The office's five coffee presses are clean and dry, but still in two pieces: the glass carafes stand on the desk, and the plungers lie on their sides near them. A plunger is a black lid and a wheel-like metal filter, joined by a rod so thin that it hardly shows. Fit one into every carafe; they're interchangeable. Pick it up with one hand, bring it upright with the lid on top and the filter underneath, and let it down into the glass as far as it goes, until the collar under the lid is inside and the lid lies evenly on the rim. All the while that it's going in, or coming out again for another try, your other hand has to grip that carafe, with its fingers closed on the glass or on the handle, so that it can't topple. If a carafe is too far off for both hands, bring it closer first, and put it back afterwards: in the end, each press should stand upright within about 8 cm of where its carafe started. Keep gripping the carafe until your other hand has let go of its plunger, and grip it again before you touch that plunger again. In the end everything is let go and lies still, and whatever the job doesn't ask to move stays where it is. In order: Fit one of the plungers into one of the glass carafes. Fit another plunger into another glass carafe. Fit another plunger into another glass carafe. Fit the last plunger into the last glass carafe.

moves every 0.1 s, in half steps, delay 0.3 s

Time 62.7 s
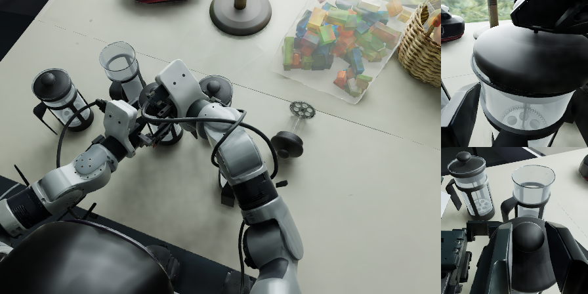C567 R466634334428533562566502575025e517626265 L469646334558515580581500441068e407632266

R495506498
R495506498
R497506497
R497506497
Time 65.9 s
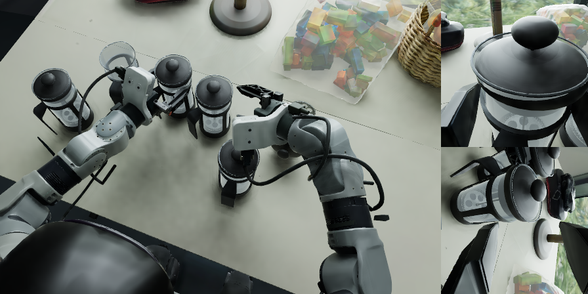C567 R507635327440550562494420559050e542618253 L475646351558514580581500441068e418634278

R575554455500472436500 L502504499497500503511
R575554455496472437500 L502504499
R568546460492474445500 L494504489
R563540462491478452500 L482502481
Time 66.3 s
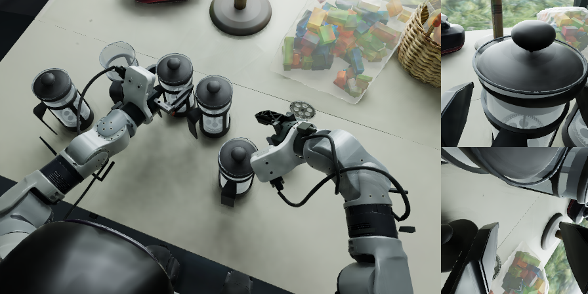C567 R519646319454570555452429551050e546614250 L475645352558513580581500441082e418634278

R550524473494486466500 L473502467
R542514480495492476500 L470504460
R526500495500496487500 L453496447498494501500
R515494501 L436488438500486500500
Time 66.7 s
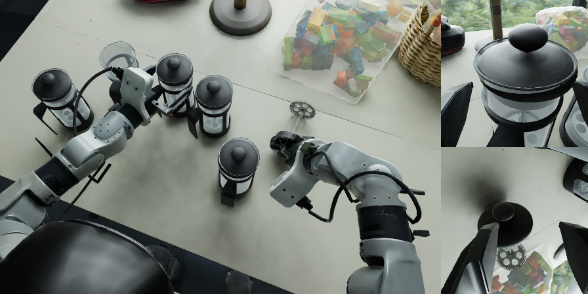C567 R529655311471585543424452544050e547612249 L474645349558513580581501441083e416634276

R513490506 L420482457502472499500
R508488505 L410480482503458497500
R508488505 L406492518501452497500e491506469
R508488505 L410506538497452499500e505516485
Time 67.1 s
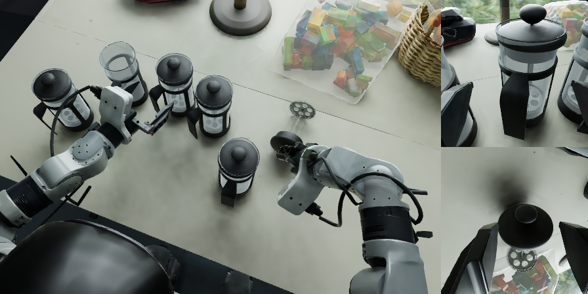C567 R532658309477589540418460541050e547611248 L464645340553515583584502446083e407631268

R507490506 L427516540494462502500
R504492505 L441526531491472505500
R501494504 L467524514493486505500
L483520506493492505500
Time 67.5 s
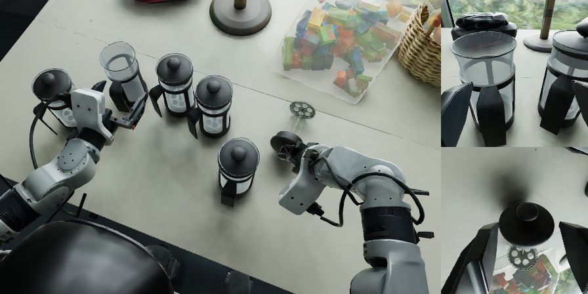C567 R532657309477589541418460542050e547611248 L449642342530511595595499470083e405631263

L492518501495496504500
L493516498495498504500
L493516498495500504500
L493516498495500504500
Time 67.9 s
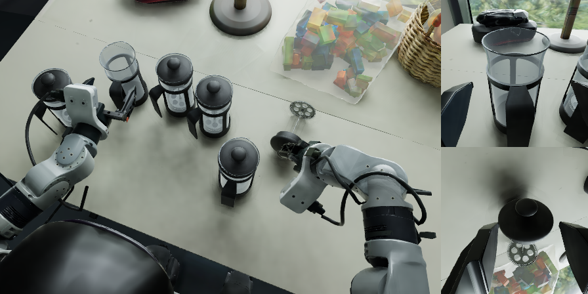C567 R533656310477588542419459542050e547610248 L444643345522512597598499478083e406632263

L496512500
L497510499
L499506498
L499504498
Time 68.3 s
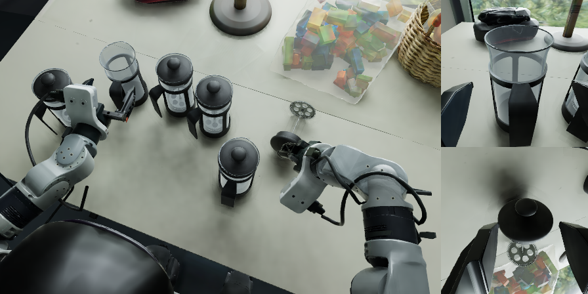C567 R533656310477588542419459542050e547610248 L444644345521513597598499479083e406632263

hold
hold
hold
hold
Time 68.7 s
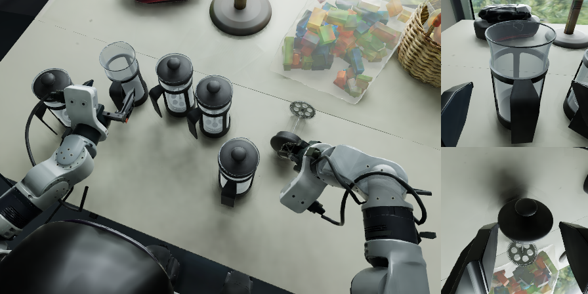C567 R533656310477588542419459542050e547611248 L443645345520515597598500479083e406632263

R496514506 L502496516
R492526514501502502500 L503494531
R491546521 L506494549
R489560523 L506500557499498503500
R492558520 L507508553
R499550515 L505516543
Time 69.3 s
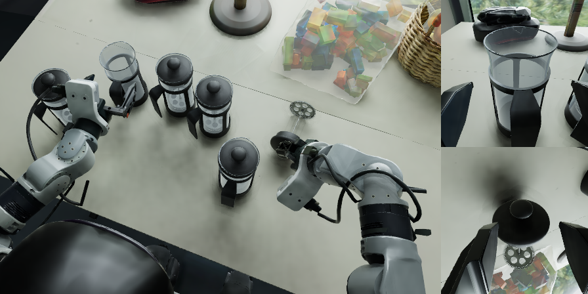C567 R531658312475587543420457541050e546612250 L444643349521514597598500479083e407632266

R503534509499502496488 L504518528
R502524506499500496488 L503516518
R503514501499500496460 L503506509
R502510499499500496462 L504498505
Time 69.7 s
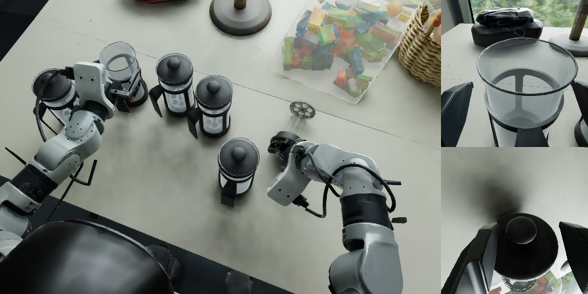C567 R529666315475587543420457542047e543615254 L446644357520515597598501480083e411633272

R502506499499498498475 L506492504
R502506499499498498476 L505492502
R501506497499498496476 L505492502
R499492496 L505492502503502497471
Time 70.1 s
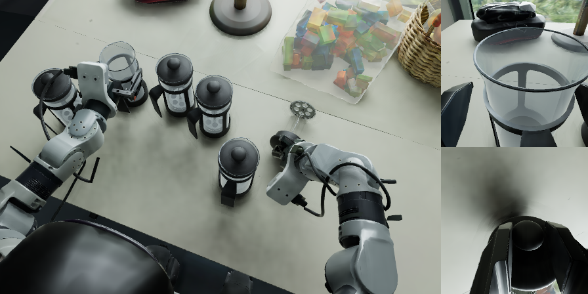C567 R529668316476587543421457543026e542615255 L445647359520516597598501480083e413634273

R499476498 L505494502503502497471
R489448498501498508490 L501496502502500499483
R479424501505498519490 L501496502502500499485
R460398502509494535490 L500490500502500499485
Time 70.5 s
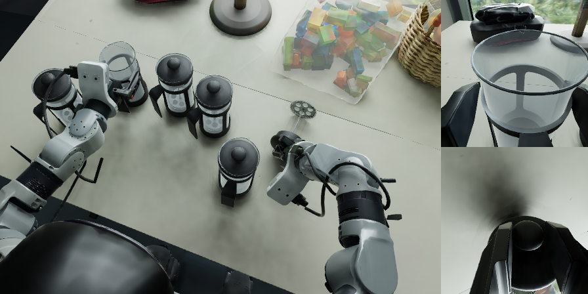C567 R530668316477588542419459543026e542615255 L446646359520515597598501479070e413634273

R443380502513492546490 L501484497502500499485
R427374504513492557490 L502482482500506500490
R419376507513492563490 L499480468502510499490
R409380513511494569490 L501484446501516497490
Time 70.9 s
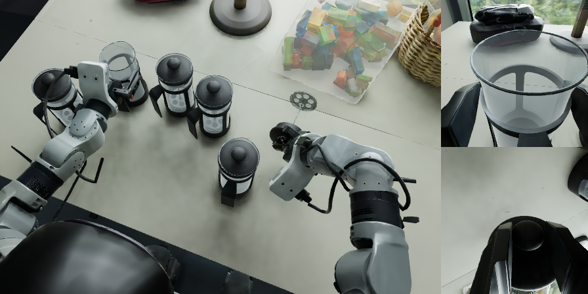C567 R526655316467584543424449541026e544611254 L446646359521515597598501479069e413634273

R408386515505496571490 L507484433503520497490
R403390519497498572490 L509480422505524496490
R401392520492500571490 L510476419506526493490
R401400522483502570490 L512476417506526493490
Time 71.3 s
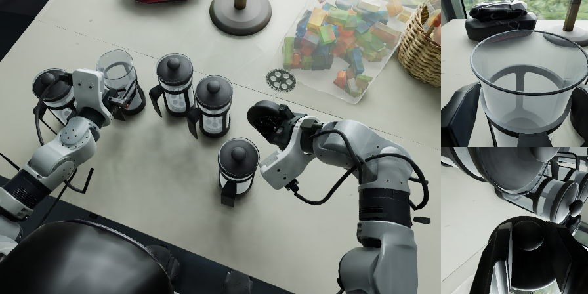C567 R512636317439564546446424535026e544609254 L445646352526518595596502473069e408632268

R402406524476502569490 L512476419506526493490
R405412525467504566490 L510478430507524495490
R409418525461506561490 L509482439507522497490
R411426525455508557490 L508490459507516497490e494498466
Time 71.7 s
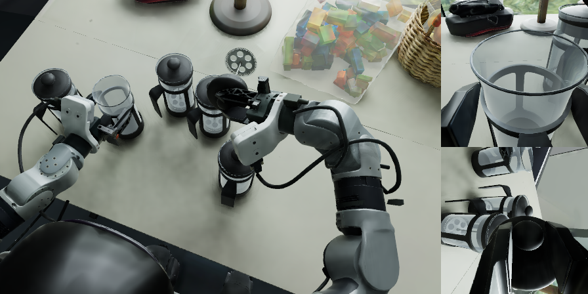C567 R494619321418538543480411541026e540611258 L446646336540518590591501459069e401627258

R412430526452510554490 L505496473506510498490e501506474
R413442524447512547490 L501500487
R416452521443514542490 L499506492
R418470516438516534490 L499504496
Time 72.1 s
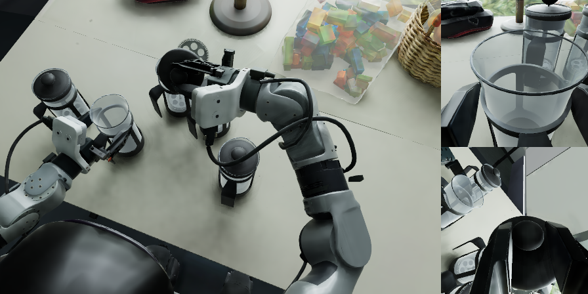C567 R477607325409517539512423562026e533611264 L447645327551515585586500449069e398624251

R419480513435518526490 L497506497
R423498505433520514490 L497504497
R427514499432522506490
R440528493437522498490
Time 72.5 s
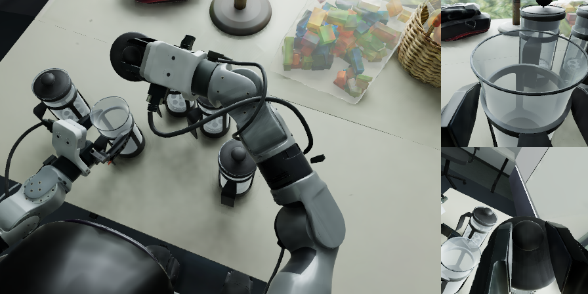C567 R461600328410509543534454582026e525609269 L448645326552514584585501447069e398625250

R451534488445520491490
R471530492460516489490
R482522492471512492490
R495512498486508497490
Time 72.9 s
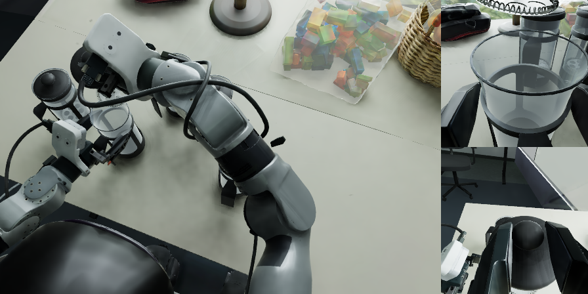C567 R447602327415524547545488588026e515604273 L447645325552514584585501447069e398625249

R498502501496504500490
R501496502
R499496503
R499496503
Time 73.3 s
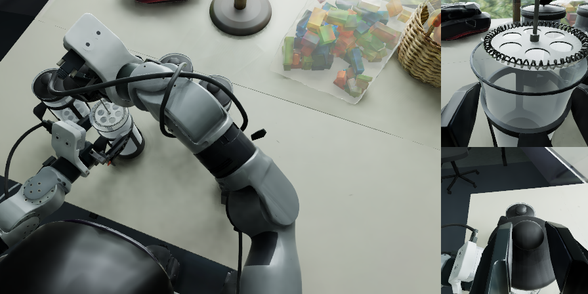C567 R444606325419536547550500587026e510601273 L447646325552514584585501448069e398625249

R498496501
R498496501
hold
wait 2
R501504497503500503490
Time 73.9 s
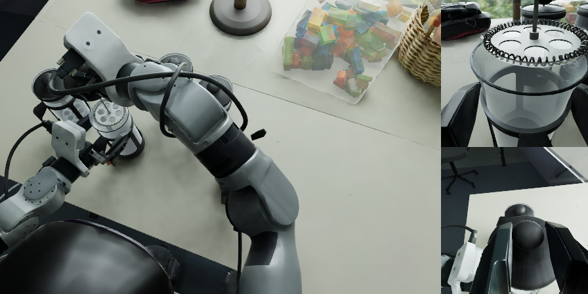C567 R444606326420536547551500586026e510601273 L447646325552514584585501448069e398625249

R500508496504500505490
R501514497
R503516501
R503524503
R503530503
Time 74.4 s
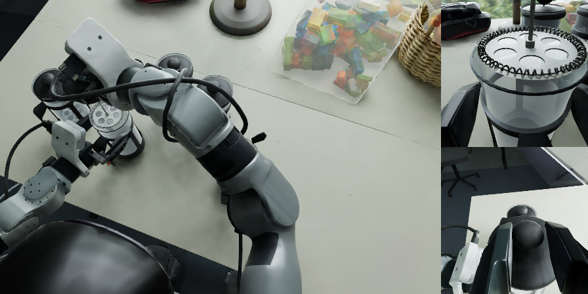C567 R444606325418533547550500587026e511603273 L447646325552514584585501448069e398625249

R503540503
R503546501
R500556500
R498562501
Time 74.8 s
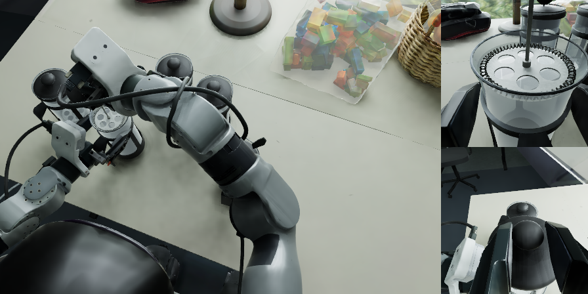C567 R444611325418533547550501586026e512607273 L447646325552514584585501448069e398625249

R498566501
R497566497
R497560499
R497554499
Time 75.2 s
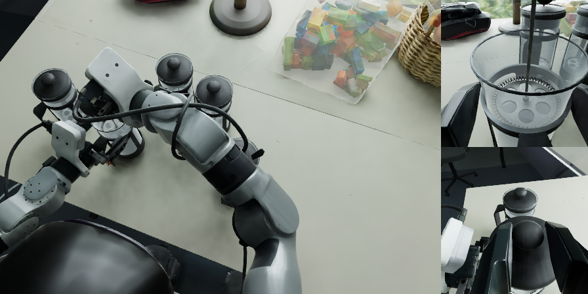C567 R444621325419533548551501586026e513613271 L447646325552514584585501448069e398625249

R498542501
R497536497
R497528499
R497524497
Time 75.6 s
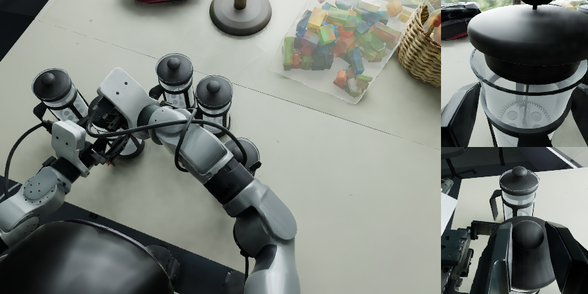C567 R445631326419533549552500586026e513619269 L447646325552514584585501448069e398625249

R497516497
R497510497
R497506497
R497506497
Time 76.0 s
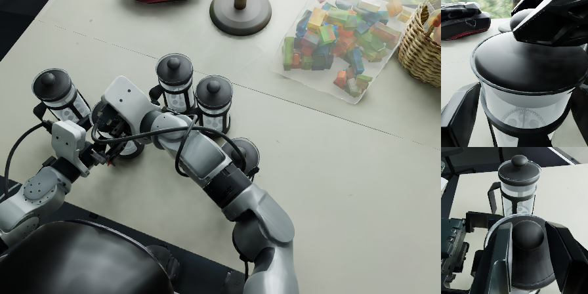C567 R445635326419533549552500586026e513621268 L447646325552514584585501448069e398625249

R499506496
R499506496
R499506496
R499504496
R499504498
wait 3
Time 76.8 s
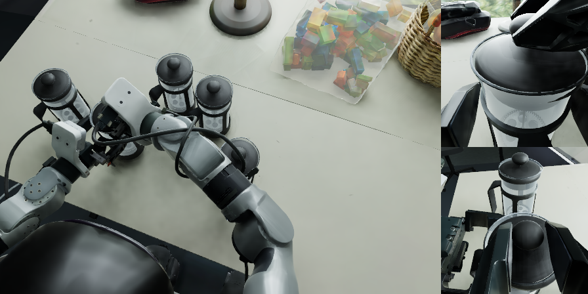C567 R445636325419533549551499586026e513622268 L447646325552515584585501448069e398625249

hold
R500500500500500500525
R500498500500500500525
R504488499500502500520
R506478498
R498466494502500499500
R493462494501498497500
R523464493501500504500
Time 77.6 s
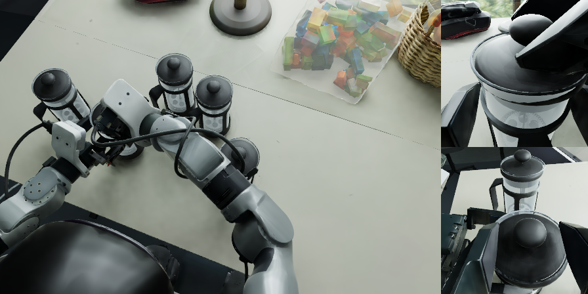C567 R444636325419534548551499586049e513621268 L447646325552514584585501448069e398625249

R555468494500504511500
R594470484501506515500 L501494502
R610470470503504514500 L501488504
R615472449504500511500 L501486519500496500490
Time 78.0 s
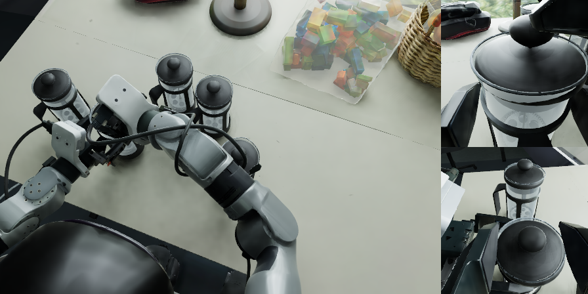C567 R447632324419534548551499586049e516620268 L447646325552514584585501448069e398625249

R606474430505496507500 L499488532498490501490
R583482424504494500500 L497494555498482501490
R560486426506492498500 L493506567496478501490
R538488437505492496500 L491514578494476502490
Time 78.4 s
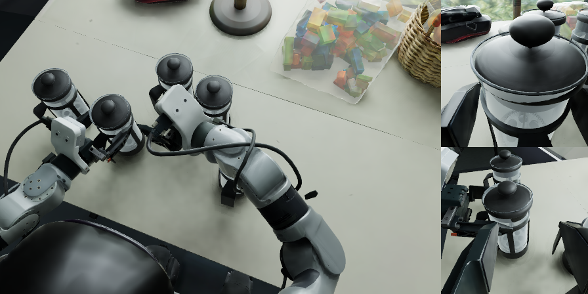C567 R468630318420531552555502584049e531624259 L448643327551513585586501448069e398625251

R530492448502494495500 L488520581493474503490
R514490469 L486520584493472505490
R507492489 L486522582493472505490
R504494499 L487522573493476505490
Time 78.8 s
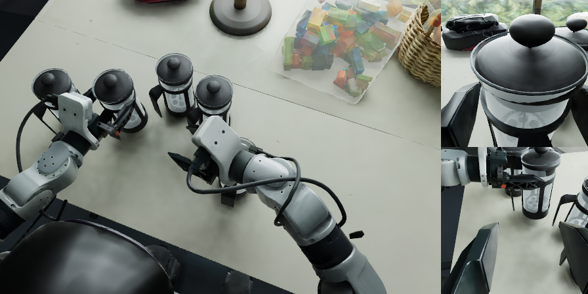C567 R480630306419532549552500585049e542624248 L448641340541511591591500459069e402629260

R505496502 L488522564496478506490
R505494502 L489522545496484508490
R505494502 L492522529498490507490
R505496502 L494516513500496504490
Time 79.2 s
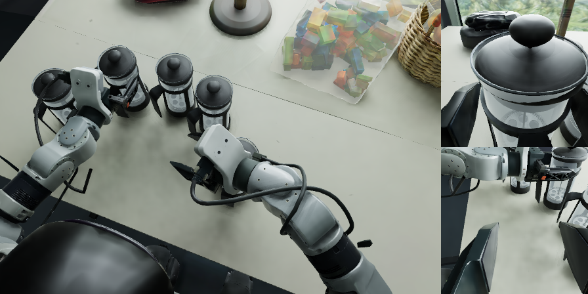C567 R480630303418533547550500586049e544624246 L447643354527513595596498473069e410633270

R503498501 L498508507
L501502504501500504515
L503502503500500504515
L503504501500500504511
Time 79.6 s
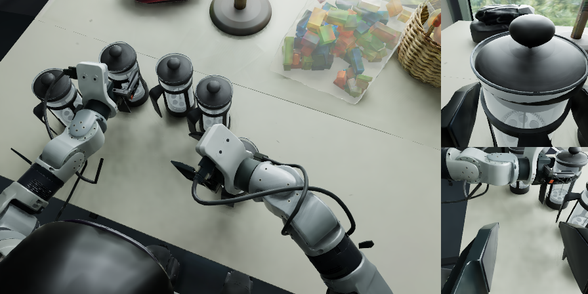C567 R481630303419533548551500586049e544623245 L446646359520515597598499480069e414635273

L502506499
L502506499
L500506500
L500504500
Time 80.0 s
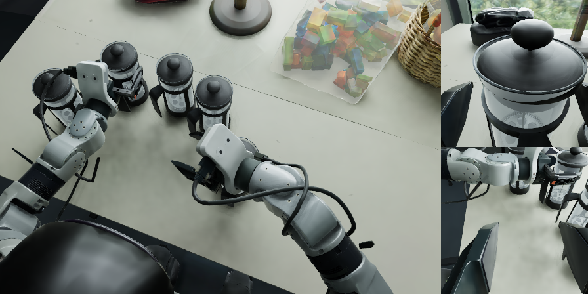C567 R481629303419533548551500586049e544623245 L446646359521513597598499479083e414635273

L500500500
L500496500
L498492488
L495488476
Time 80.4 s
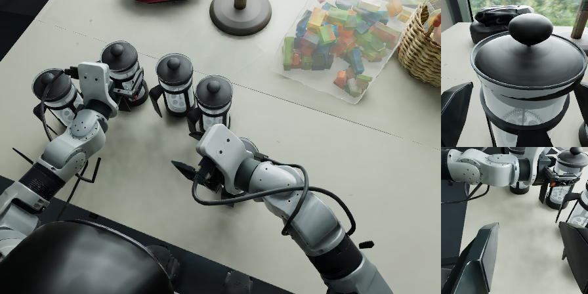C567 R481629303419533548551500586049e544623245 L446646359520514597598501479083e414635273

L494488460
L492488450
L484492423
L474496403
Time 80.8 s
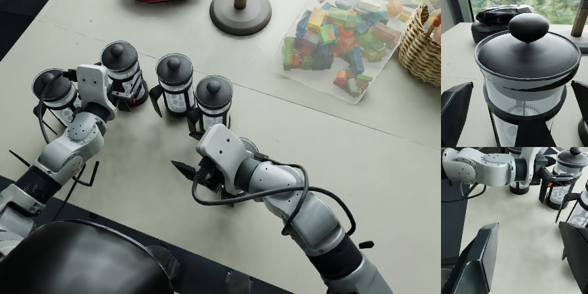C567 R481629303419533548551500586049e544623245 L445646356520515597598502479083e412634270

L479486397505502496500
L486474405507502495500e468482414
L494468427507502495500e482486434
L498472448507500495500
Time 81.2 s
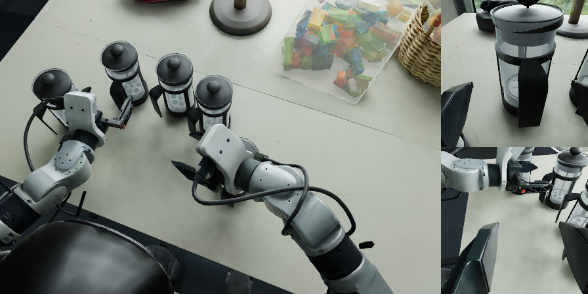C567 R481629303419533548551500586049e544623245 L441649341519518596598502480083e405633260

L501480474506500498500
L500490487
L499496496
L498502494
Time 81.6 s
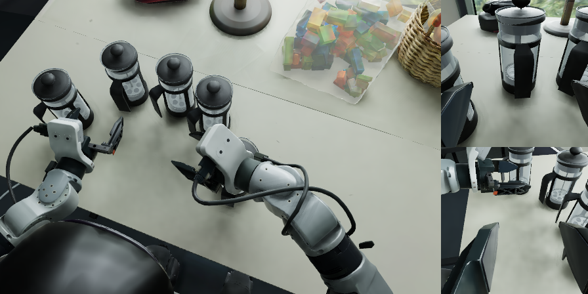C567 R481629303419533548551500586049e544623245 L439645329520515597598501479083e401630248

L498504494
L498504494
L499502496
hold
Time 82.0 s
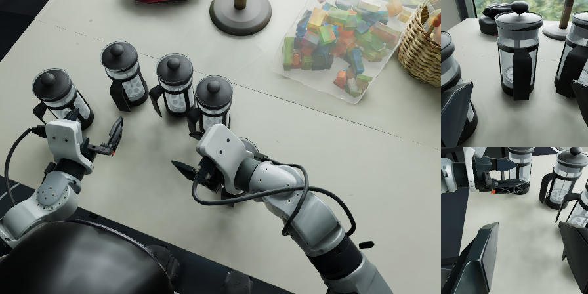C567 R481629303419533548551500586049e544623245 L439644328520514597598501479083e400629248

hold
hold
hold
hold
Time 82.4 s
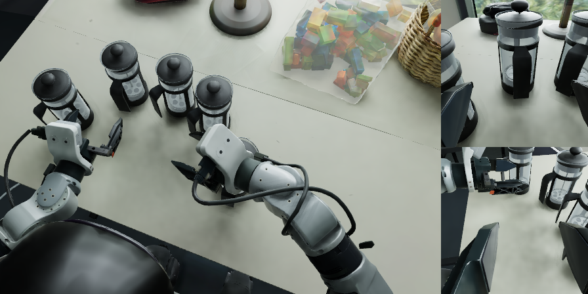C567 R481629303419533548551500586049e544623245 L439644328520514597598501479083e400629247

hold
hold
hold
hold
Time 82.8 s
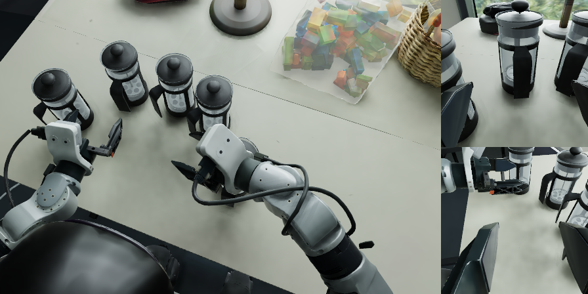C567 R481629303419533548551500586049e544623245 L439644328520514597598501480083e400629247

hold
hold
hold
hold
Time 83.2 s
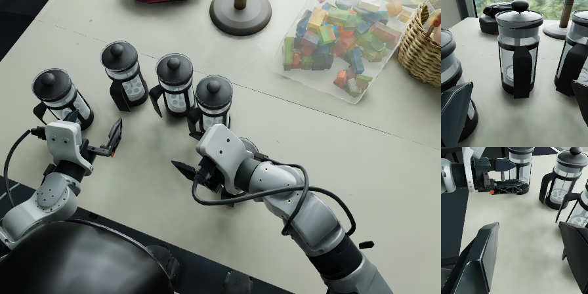C567 R481629303419533548551500586049e544623245 L439644328520514597598501480083e400629247

hold
hold
hold
hold
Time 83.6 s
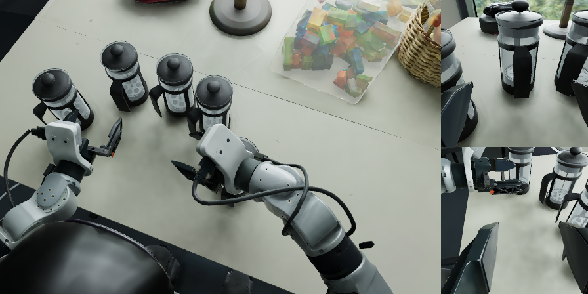C567 R481629303419533548551500586049e544623245 L439644328520514597598501480083e400629247

done
